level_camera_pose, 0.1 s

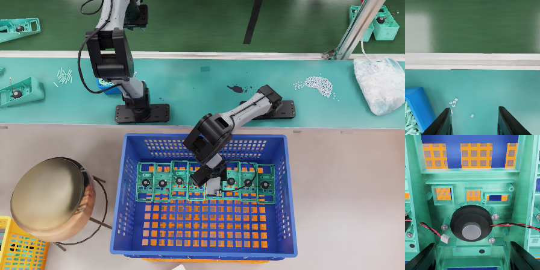R 22 1332 384, 2 100 4, -100 2 1, 58. L -249 876 800, 0 97 24, 100 0 2, 38. Camera 1057, -2 92 40, 100 2 0
R505833346502600504400502501058 L438719450500597524600500502038

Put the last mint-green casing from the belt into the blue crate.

R505835345500600505400500502070 L438719450500597524600500501038
